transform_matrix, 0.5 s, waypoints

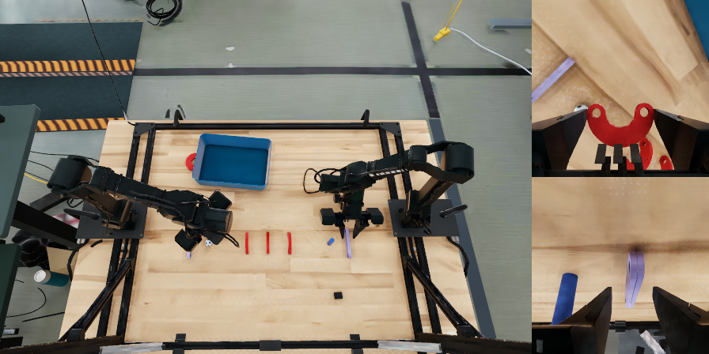R -54 -254 30, -64 0 -77, 0 -100 0, 32. L -21 180 70, 16 -12 -98, 73 -65 20, 72. Camera -289 18 1036, 40 -1 -92, -1 -100 1
right matrix: 0.767 0.004 -0.642 -0.054 0.006 -1.000 0.000 -0.254 -0.642 -0.004 -0.767 0.030; gripper: 0.032
left matrix: 0.663 0.732 0.160 -0.021 0.749 -0.652 -0.121 0.180 0.015 0.200 -0.980 0.070; gripper: 0.072

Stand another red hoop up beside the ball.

right matrix: 0.773 -0.002 -0.635 -0.050 0.007 -1.000 0.011 -0.254 -0.635 -0.013 -0.772 0.048
left matrix: 0.497 0.867 0.031 -0.037 0.806 -0.448 -0.387 0.169 -0.322 0.218 -0.921 0.070; gripper: 0.030
